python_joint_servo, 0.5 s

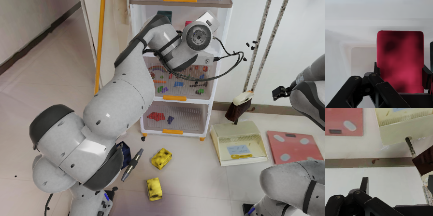R joints 15 -67 -19 -160 -23 123 8, 350 -432 408, 50 1 -87, -1 100 0, 89. L joints 26 -43 -57 -118 11 149 -51, 471 -12 626, 93 1 -37, -1 100 1, 60. Camera -424 30 1002, 74 7 -66, 9 -100 1
right.servo_j([0.265, -1.176, -0.335, -2.791, -0.395, 2.152, 0.143])
right.gripper.move(0.089)
left.servo_j([0.446, -0.753, -1.001, -2.057, 0.189, 2.605, -0.891])
left.gripper.move(0.060)

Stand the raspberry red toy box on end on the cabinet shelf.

left.servo_j([0.445, -0.723, -1.011, -2.044, 0.219, 2.612, -0.915])
left.gripper.move(0.020)
